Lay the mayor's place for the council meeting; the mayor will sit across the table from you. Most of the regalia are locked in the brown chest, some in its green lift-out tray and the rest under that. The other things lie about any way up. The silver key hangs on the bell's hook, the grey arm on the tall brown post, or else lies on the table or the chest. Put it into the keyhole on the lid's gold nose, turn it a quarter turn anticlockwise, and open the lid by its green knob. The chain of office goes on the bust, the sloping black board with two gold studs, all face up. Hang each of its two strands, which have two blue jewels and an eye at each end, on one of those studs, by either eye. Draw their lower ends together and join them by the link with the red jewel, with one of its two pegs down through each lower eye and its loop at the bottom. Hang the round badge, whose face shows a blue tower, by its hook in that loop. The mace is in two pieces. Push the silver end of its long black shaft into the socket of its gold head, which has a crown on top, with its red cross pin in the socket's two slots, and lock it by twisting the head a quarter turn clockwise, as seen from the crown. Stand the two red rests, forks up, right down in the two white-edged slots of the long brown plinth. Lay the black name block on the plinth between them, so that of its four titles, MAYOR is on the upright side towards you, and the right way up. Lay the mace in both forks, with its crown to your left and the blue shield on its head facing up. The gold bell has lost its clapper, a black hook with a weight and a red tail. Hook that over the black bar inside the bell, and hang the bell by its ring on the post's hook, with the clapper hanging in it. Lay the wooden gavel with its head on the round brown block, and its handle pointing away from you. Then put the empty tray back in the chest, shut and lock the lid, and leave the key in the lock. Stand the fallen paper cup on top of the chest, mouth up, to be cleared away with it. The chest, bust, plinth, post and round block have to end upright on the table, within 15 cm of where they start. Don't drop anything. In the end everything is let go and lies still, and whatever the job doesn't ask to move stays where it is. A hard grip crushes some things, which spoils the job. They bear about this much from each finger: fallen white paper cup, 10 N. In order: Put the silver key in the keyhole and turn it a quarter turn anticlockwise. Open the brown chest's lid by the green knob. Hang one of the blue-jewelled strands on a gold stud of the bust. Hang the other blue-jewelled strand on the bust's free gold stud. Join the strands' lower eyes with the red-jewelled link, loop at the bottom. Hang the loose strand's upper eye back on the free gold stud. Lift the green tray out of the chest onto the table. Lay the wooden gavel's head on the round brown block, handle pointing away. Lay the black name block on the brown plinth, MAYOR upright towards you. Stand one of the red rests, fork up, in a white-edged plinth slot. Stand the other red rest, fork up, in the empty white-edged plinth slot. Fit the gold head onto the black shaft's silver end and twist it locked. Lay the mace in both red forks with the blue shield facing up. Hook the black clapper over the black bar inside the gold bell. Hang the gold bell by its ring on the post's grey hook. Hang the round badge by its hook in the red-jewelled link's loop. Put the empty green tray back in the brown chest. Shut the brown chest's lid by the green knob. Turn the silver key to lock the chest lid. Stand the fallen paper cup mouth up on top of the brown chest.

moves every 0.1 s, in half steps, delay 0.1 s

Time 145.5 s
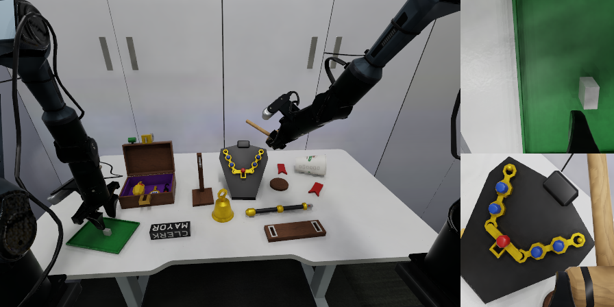C529 R533570400465564568567466566048 L414615358500600500519500598037

R568536542477562515490
R554566537469558516490
R544588533465556518490
R528614532463550520490
R516628531463546520490
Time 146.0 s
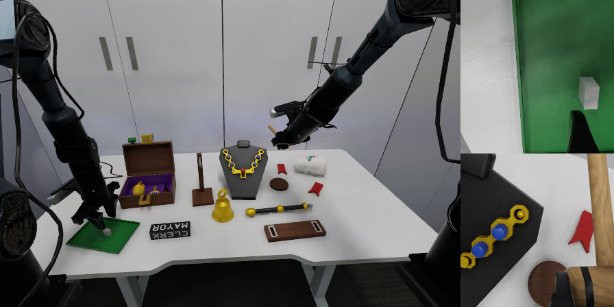C529 R545579409489574567592482534048 L414615358500600500519500598037

R504636532467540520490
R496638534471536520490
R495614524483522515490
R495588514493510510490
R496564508500504506490
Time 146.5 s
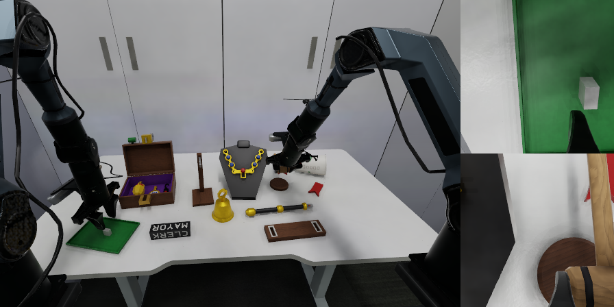C529 R547610415498587550600498508048 L414615358500600500519500598037

R493552510
R495528510
R499508510
R501494510
R501490510
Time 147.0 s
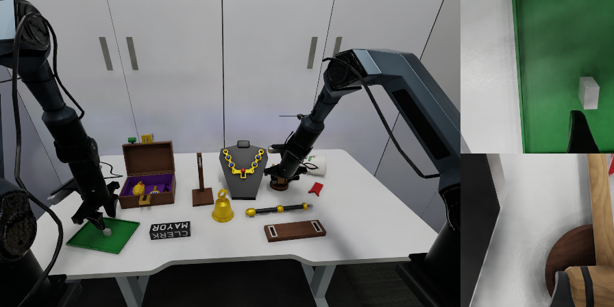C529 R546620415496587549600500507048 L414615358500600500519500598037

R501490510
R502490508
R504492508
R504492506
R502492504
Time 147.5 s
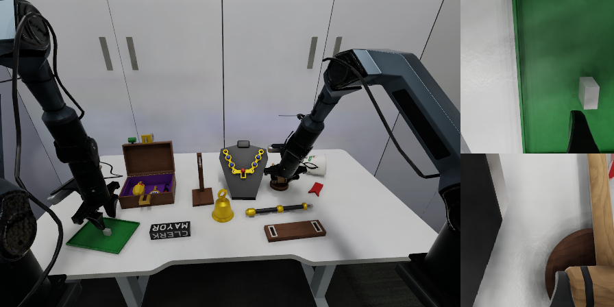C529 R546620415496587549600500507048 L414615358500600500519500598037

R500494504
R498494504
R498494502
R498494502
R498496502
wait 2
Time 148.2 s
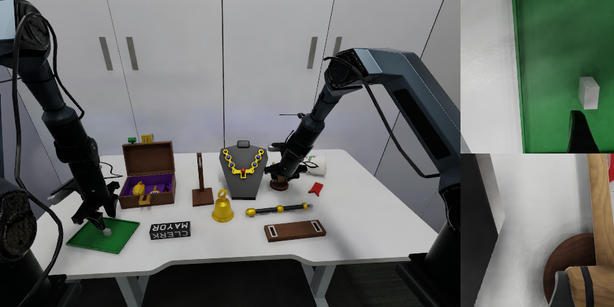C529 R547619416496587550600500507048 L414615358500600500519500598037

hold
R498502498500496500490 L510496501498514500500
R498502498500492500490 L518490503496526502500
R498502498500484500490 L540482506494562502500
R498504496498478500490 L557474513492590502500
R496508492498474500490 L567472518490608501506
R497510488496472500490 L569474516488614501506
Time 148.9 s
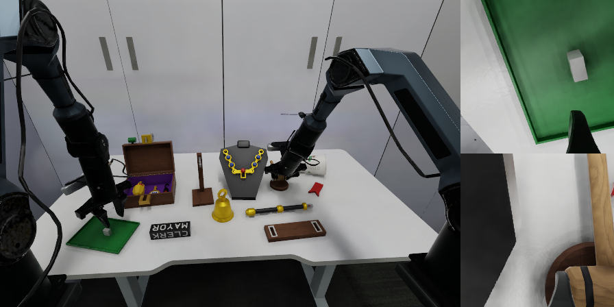C529 R546618417493586551599500514048 L420613358500600496544503590037

R497516486496476500490 L567480512488614503505
R499520484494480500490 L566484510488614503500
R503520484494488498490 L566490508488614503500
R505520482494494498490 L564492506486616503500
R507522482494498498519 L564498502486616503505
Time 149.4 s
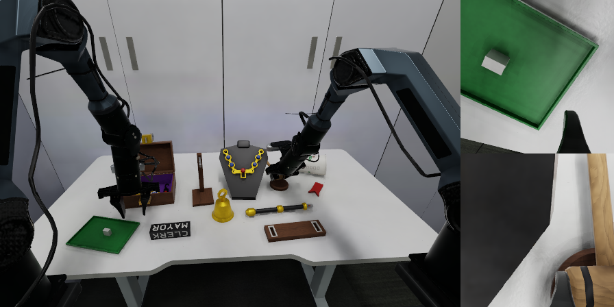C529 R545618418484585551596500529048 L434609360494599490595509531044

R507520482494500498519 L562502498484614505505
R507520482494500498516 L562506496482614507500
R507520482494500498500 L560508496482614507500
R505518484494500498500 L560512496479614509500
R505516488 L560516496479614511500
